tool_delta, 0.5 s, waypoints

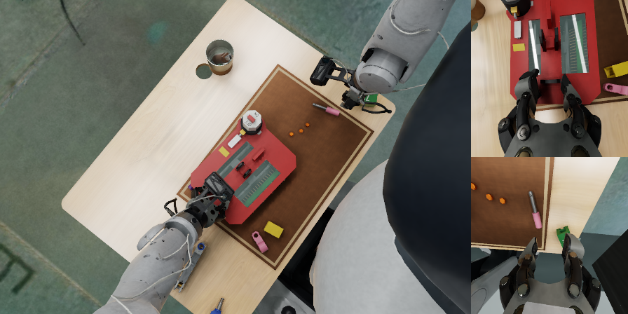R 305 1034 345, -5 100 4, 49 -1 87, 50. L -35 1029 91, 47 66 58, 71 11 -70, 39. Camera 1109, 0 98 17, 100 0 0

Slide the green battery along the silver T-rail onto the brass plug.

R456545516503497457499 L500500500500500500461
